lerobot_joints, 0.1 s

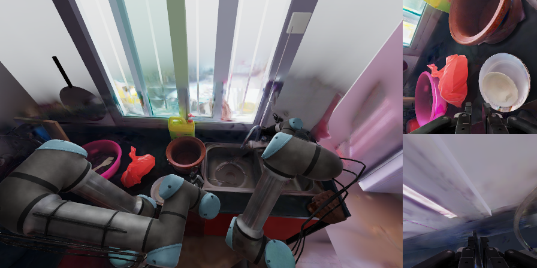R joints 60 -57 92 -146 -60 -190, 766 -428 259, 51 28 -81, -13 -91 -39, 12. L joints -5 -114 123 -56 -64 -252, 240 153 392, 49 57 -66, -33 -59 -74, 18. Camera -99 0 1113, 70 3 -72, 5 -100 1
{"right_j1.pos": 60.3, "right_j2.pos": -56.8, "right_j3.pos": 91.8, "right_j4.pos": -145.8, "right_j5.pos": -60.1, "right_j6.pos": -190.0, "right_grip.pos": 13, "left_j1.pos": -4.8, "left_j2.pos": -114.1, "left_j3.pos": 122.9, "left_j4.pos": -56.4, "left_j5.pos": -64.0, "left_j6.pos": -251.8, "left_grip.pos": 21}

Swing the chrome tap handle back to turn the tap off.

{"right_j1.pos": 59.3, "right_j2.pos": -56.8, "right_j3.pos": 91.6, "right_j4.pos": -145.3, "right_j5.pos": -59.7, "right_j6.pos": -177.6, "right_grip.pos": 14, "left_j1.pos": -4.8, "left_j2.pos": -114.1, "left_j3.pos": 122.9, "left_j4.pos": -56.4, "left_j5.pos": -64.0, "left_j6.pos": -251.8, "left_grip.pos": 21}
